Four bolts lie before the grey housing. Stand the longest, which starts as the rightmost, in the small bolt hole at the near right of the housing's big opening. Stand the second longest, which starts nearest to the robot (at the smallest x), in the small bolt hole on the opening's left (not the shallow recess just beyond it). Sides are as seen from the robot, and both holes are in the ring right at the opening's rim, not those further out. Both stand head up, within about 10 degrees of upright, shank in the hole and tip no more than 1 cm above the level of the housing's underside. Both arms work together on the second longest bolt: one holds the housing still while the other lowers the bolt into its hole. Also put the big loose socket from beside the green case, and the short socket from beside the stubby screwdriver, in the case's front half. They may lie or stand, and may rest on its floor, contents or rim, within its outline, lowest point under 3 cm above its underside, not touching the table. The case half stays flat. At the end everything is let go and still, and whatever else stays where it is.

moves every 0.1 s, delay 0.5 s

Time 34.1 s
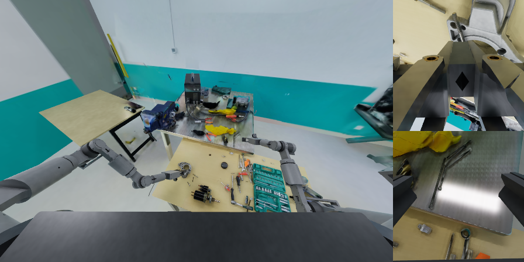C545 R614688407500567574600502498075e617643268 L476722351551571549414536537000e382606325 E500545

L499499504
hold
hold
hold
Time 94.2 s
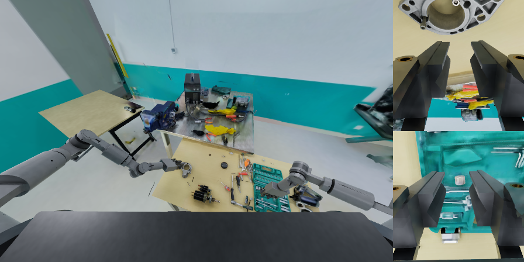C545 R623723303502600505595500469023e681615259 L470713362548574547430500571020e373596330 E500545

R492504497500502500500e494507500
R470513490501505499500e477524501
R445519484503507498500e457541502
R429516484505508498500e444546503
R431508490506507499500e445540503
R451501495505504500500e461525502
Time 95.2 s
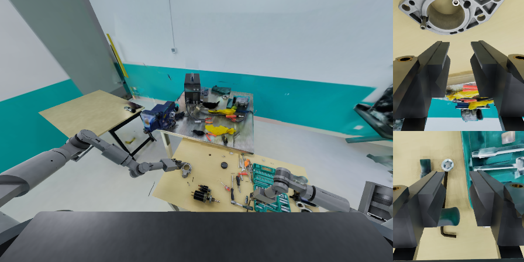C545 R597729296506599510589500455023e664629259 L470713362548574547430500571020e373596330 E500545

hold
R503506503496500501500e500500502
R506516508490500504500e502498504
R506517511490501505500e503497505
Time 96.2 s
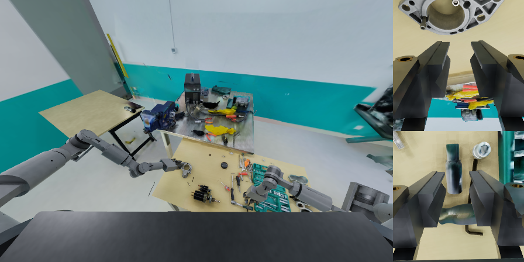C545 R594735299501600502589500454023e657633261 L470713362548574547430500571020e373596330 E500545

R499502499500500500507
R499503499500500500506
R499503499
R499503499
R499504499
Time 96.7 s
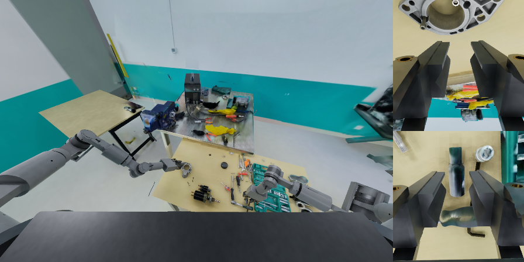C545 R594734299501600502589500454025e657633261 L470713362548574547430500571020e373596330 E500545

R500504499
R500503499
R500502500
R499503500
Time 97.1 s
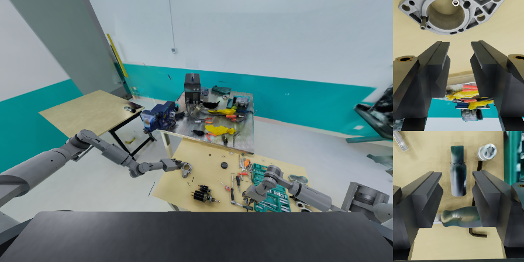C545 R593735299501600502589500454029e657633261 L470713362548574547430500571020e373596330 E500545

R500504500
R500503499
R500503500
R499504500
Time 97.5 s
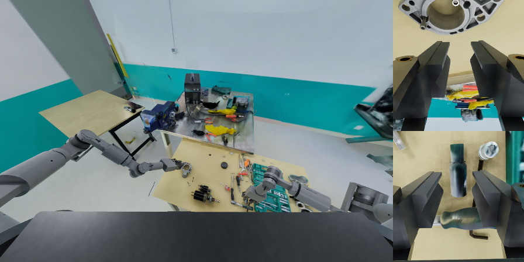C545 R593736299501600502589500454029e657634260 L470713362548574547430500571020e373596330 E500545

R500504500
R500502499
R500501500
R500502500
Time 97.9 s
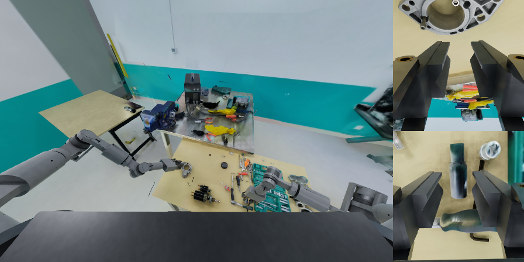C545 R593738299501600502589500454029e656634260 L470713362548574547430500571020e373596330 E500545

R500502500
R500502500
hold
hold
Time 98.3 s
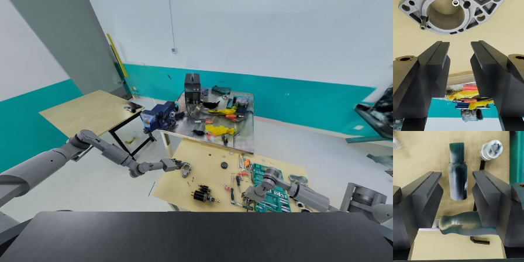C545 R593739299501600502589500454029e656634260 L470713362548574547430500571020e373596330 E500545

hold
hold
R500501500
R499502500
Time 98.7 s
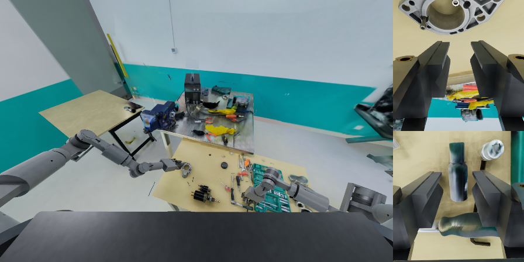C545 R593739299501600502589500454029e656634260 L470713362548574547430500571020e373596330 E500545

hold
R500502500
hold
hold
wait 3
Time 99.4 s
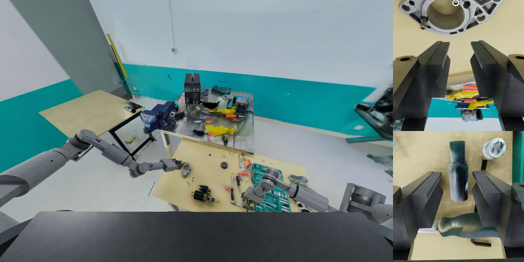C545 R593740299501600502589500454029e656634260 L470713362548574547430500571020e373596330 E500545

hold
R500499500500500500479
R500499500500500500479
R500489500500500500486
R500478500500500500494
R500474500500500500493
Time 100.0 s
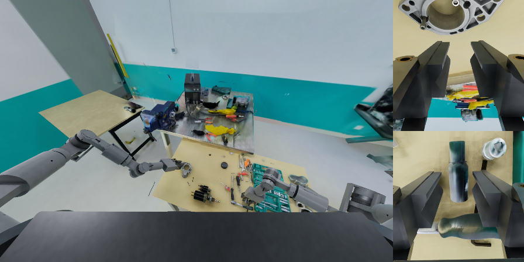C545 R593740299501600502589500454030e656634260 L470713362548574547430500571020e373596330 E500545

R500474501500500500493
R501486501
R501497501
hold
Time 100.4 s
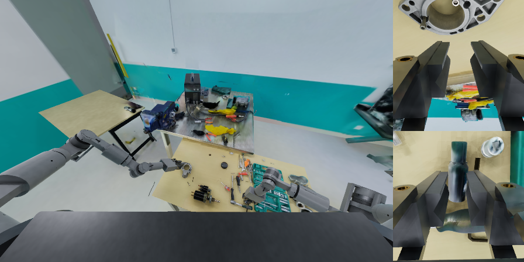C545 R593736298501600502589500455016e656634260 L470713362548574547430500571020e373596330 E500545

hold
hold
R501500501500504500490e500500497
R504500504500512501490e500501491
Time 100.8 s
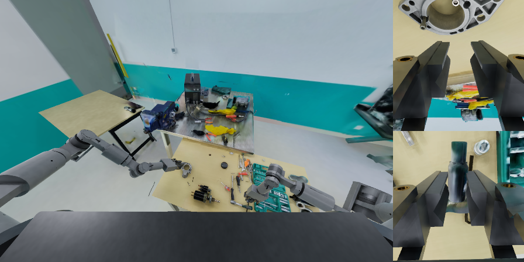C545 R593729298501600502589500455016e658633261 L470713362548574547430500571020e373596330 E500545

R510501507500522502490e500501484
R519502509499532502490e500501476
R528503510499539502490e500501471
R537504507499544501490e501499468
R546505504499546500490e501498467
R552505501499545499490e501496468
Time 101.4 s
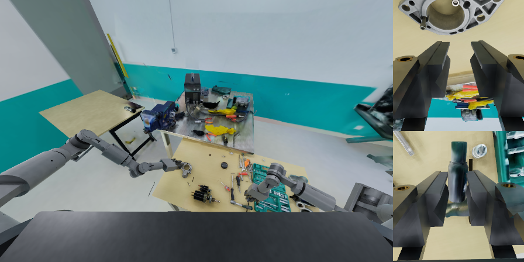C545 R595729300500600502579501439016e658633257 L470713362548574547430500571020e373596330 E500545

R555505497498541498490e501495471
R551504494499535498490e501495475
R540503493500527498490e501495480
R525502494499516499490e501497488
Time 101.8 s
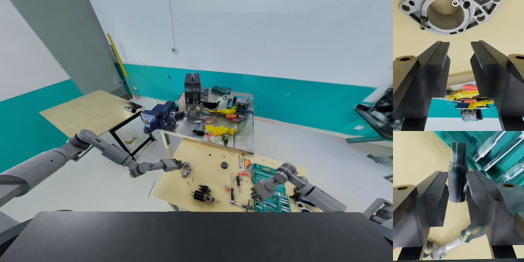C545 R610730304499600501526501403016e658633246 L470713362548574547430500571020e373596330 E500545

R510501497499506500490e500499495
R502500499
hold
hold
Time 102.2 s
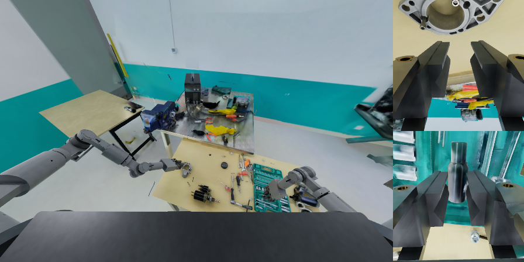C545 R631732302502600500473500404016e658631236 L470713362548574547430500571020e373596330 E500545

hold
R500502500
R500503500
R500503499
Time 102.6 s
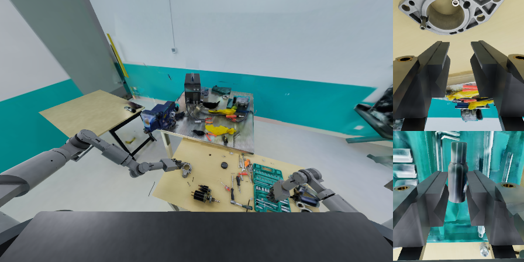C545 R634733301502600499468500405016e658630234 L470713362548574547430500571020e373596330 E500545

R500503500
R500502500
R500503500
R500503500
R500503500
R500503500
R500502500
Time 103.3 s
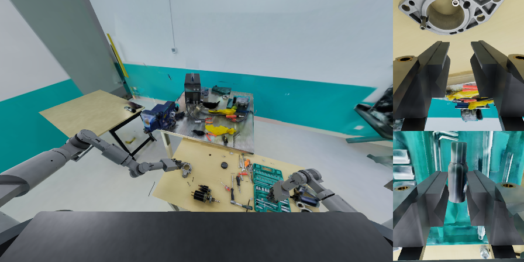C545 R634734301502600499468500405016e658631233 L470713362548574547430500571020e373596330 E500545

R500502500
R500502500
R500502500
R500502500
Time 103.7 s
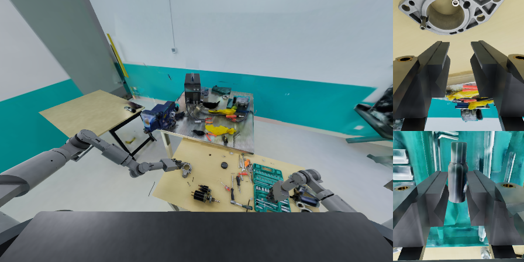C545 R634735301502600499468499405016e658631234 L470713362548574547430500571020e373596330 E500545

R500502500
R500502500
R500502500
R500502500
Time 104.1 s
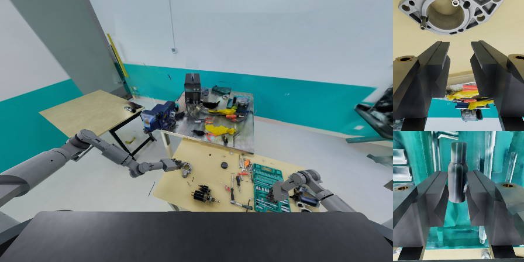C545 R634735301502600499468499405016e658631234 L470713362548574547430500571020e373596330 E500545

R500502500
R499502500
R500502500
hold
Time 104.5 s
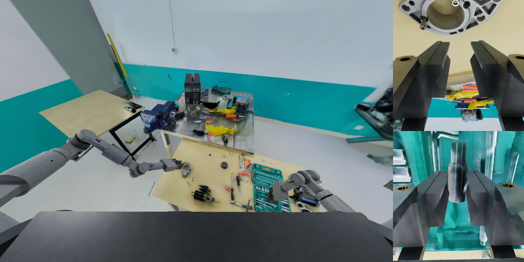C545 R634736301502600499468499405016e657631234 L470713362548574547430500571020e373596330 E500545

hold
hold
hold
R500500500500500500514
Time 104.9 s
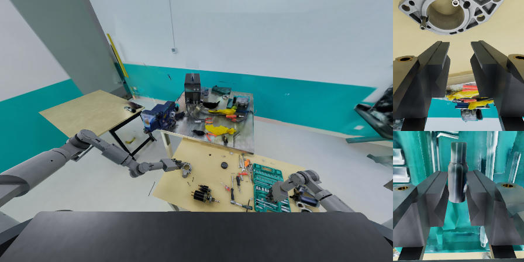C545 R634737301502600499468499405016e657631234 L470713362548574547430500571020e373596330 E500545

R500500500500500500511
R500500500500500500509
R500499500
R500491500
R500483500
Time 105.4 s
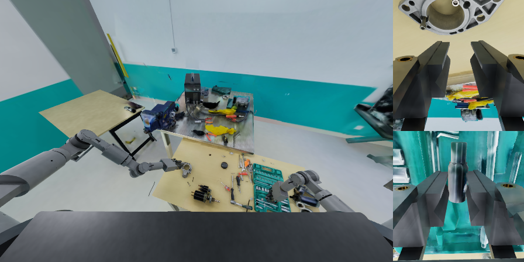C545 R634737301502600499468499405016e657631234 L470713362548574547430500571020e373596330 E500545

R500471500
R500462500
R501468500
R501477500
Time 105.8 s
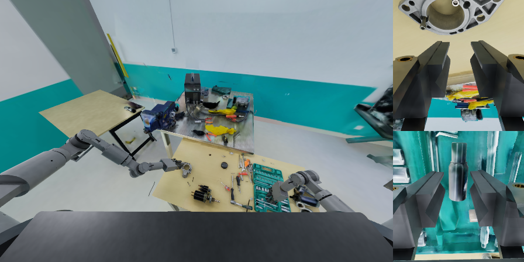C545 R633736302502600499468500405025e658631234 L470713362548574547430500571020e373596330 E500545

R500489500
R500497500
hold
hold
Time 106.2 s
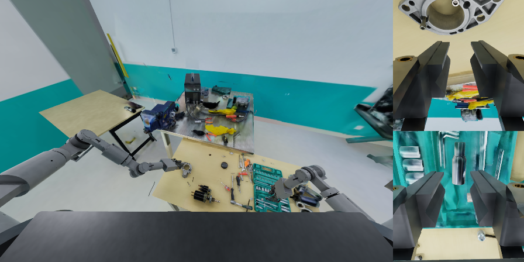C545 R633723302502600499468500405025e661629234 L470713362548574547430500571020e373596330 E500545

hold
hold
hold
hold
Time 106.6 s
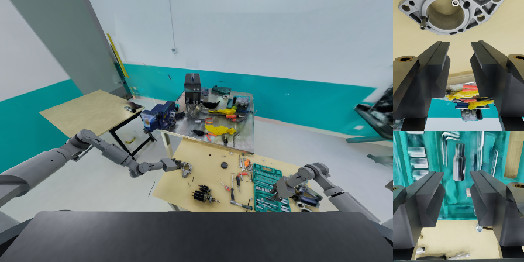C545 R633720302502600499468500405025e662628234 L470713362548574547430500571020e373596330 E500545

hold
hold
hold
hold
